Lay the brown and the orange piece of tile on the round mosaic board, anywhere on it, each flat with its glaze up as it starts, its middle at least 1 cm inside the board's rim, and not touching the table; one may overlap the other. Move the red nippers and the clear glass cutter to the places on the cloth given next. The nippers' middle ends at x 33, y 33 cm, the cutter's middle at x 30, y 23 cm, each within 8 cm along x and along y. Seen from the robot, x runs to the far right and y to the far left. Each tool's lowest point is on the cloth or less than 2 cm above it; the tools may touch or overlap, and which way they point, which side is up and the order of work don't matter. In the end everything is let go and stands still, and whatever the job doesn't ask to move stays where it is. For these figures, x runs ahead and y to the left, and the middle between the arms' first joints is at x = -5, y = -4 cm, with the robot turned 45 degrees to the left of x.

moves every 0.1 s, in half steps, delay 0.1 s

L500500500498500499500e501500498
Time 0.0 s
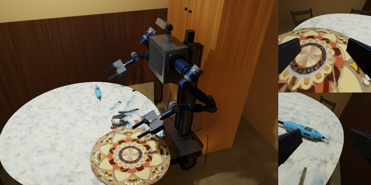C534 R434789738413539471458470585086e563769799 L500788551413538469465497594086e635772598

R499502504 L496500499494504500500e501500492
R499502504 L498500495486508497500e507498481
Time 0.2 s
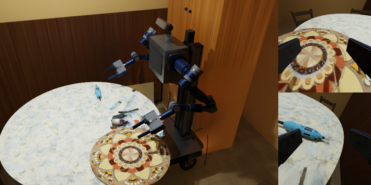C534 R434789738413539471458470585086e563769799 L501788550413538469466498594086e636772598

L498500493477512494500e509496469
L499498491469516493500e513492458
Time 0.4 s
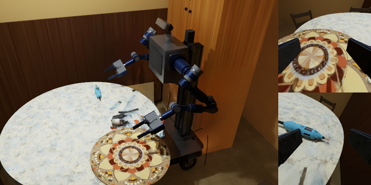C534 R434789738413539471458470585086e563769799 L501788550412537470469505595086e637771595

L498498489463518491500e516488448
L496496488457522491500e515486440
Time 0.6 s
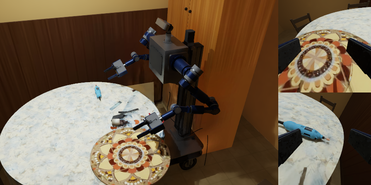C534 R434789738413539471458470585086e563769799 L501788549412536470475518595086e639770590

L495496490451528489500e517480429
L494496494445532489500e516474421
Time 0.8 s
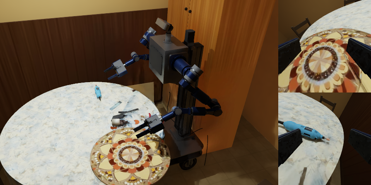C534 R434789738413539471458470585086e563769799 L501787547411535472485535592086e641768583

L491492495440536489500e513470415
L488492498434540487500e507464409
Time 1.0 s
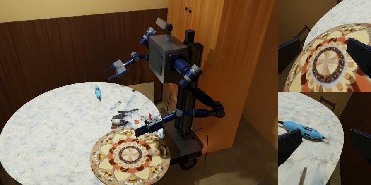C534 R434789738413539471458470585086e563769799 L500786547409533476498555584086e642765575

L485492501432542489500e501458403
L485492507427548489500e495450401
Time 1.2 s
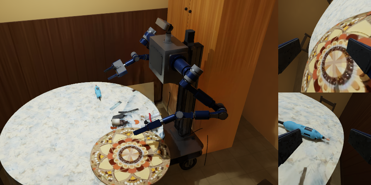C534 R434789738413539471458470585086e563769799 L499786547407532482513573567086e643760565

L484492515425552490500e487442398
L482494521424556492500e477436396
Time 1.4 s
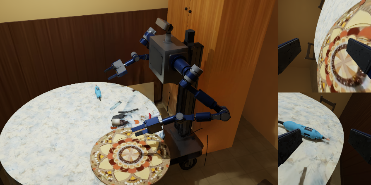C534 R434789738413539471458470585086e563769799 L497785548406532490526588540086e642755554

L484498528420560493500e466432399
L483502534419564495500e456428402
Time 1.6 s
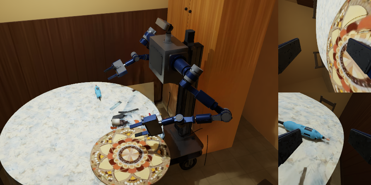C534 R434789738413539471458470585086e563769799 L496784551406534501534594507086e640747543

L486506540418568496500e444424406
L489508543420572497500e433420413
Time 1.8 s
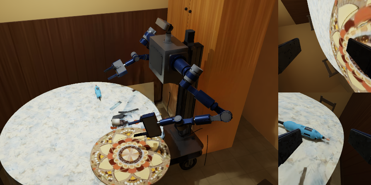C534 R434789738413539471458470585086e563769799 L494784555408538513532590470086e635739533

L494514547420576499500e422418421
L496520547421580502500e412418431
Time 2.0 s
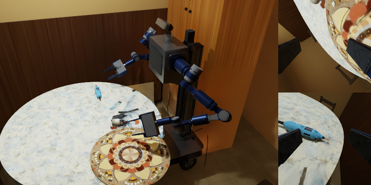C534 R434789738413539471458470585086e563769799 L493785560414544525520575437086e627731524

L499522551427580502500e400418441
L503524550428582504500e393420454
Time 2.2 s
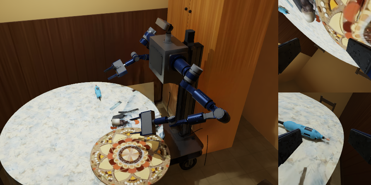C534 R434789738413539471458470585086e563769799 L493788565423552536497553416086e617722517

L508526549432586506500e387424466
L510530548437588505500e380430479
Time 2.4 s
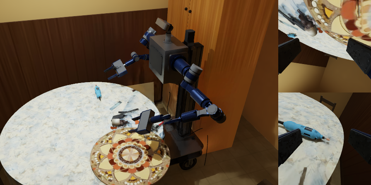C534 R434789738413539471458470585086e563769799 L494791571435562544468530410086e606714512

L505524540437588509500e377432492
L509524541442588509500e377438505
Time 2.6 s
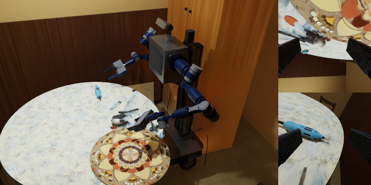C534 R434789738413539471458470585086e563769799 L495794576448571547439508421086e593706511

L509524539447588507500e379446517
L507522539451588508500e379452529
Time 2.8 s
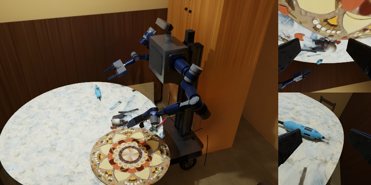C534 R434789738413539471458470585086e563769799 L496796581461580547416491446086e580700512

L507520539455588507500e384458539
L506516538457584506500e390464548
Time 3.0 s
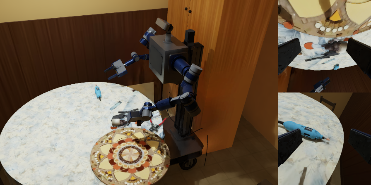C534 R434789738413539471458470585086e563769799 L498799585474587543404482479086e567695515

L504514537462582506500e395470556
L501512539466580507500e404476561
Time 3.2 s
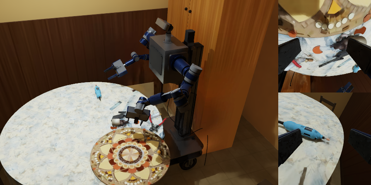C534 R434789738413539471458470585086e563769799 L499801590484592536403479513086e556692520

L500510540470574506500e413480565
L500508540473570505500e421486567
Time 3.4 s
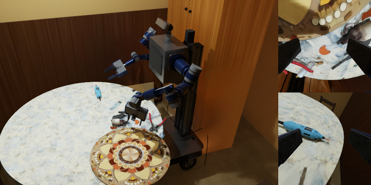C534 R434789738413539471458470585086e563769799 L499802594492596528412480543086e546690527

L499506540475566504500e429490568
L500504540478562503500e437494569
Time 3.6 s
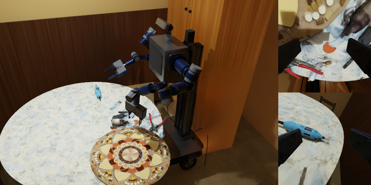C534 R434789738413539471458470585086e563769799 L500803599496598520427484566086e537689534

L501504539480556502500e447496566
L502502537484550503500e455498560
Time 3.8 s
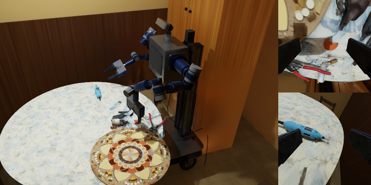C534 R434789738413539471458470585086e563769799 L500804604499599513444489582086e531688541

L501500534486544504500e463498555
L499500532489538502500e470500549
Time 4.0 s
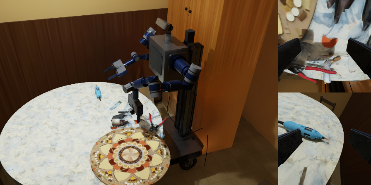C534 R434789738413539471458470585086e563769799 L501804608500600508460493591086e526688547

L499500525491532501500e476502543
L500500519491524501500e482500532
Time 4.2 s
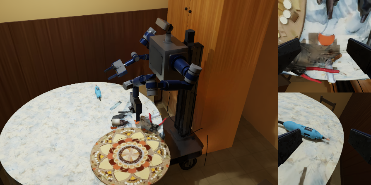C534 R434789738413539471458470585086e563769799 L502805612501600504473496596086e523689552

L498498512493516502500e488500523
L496498505497510501500e494498511
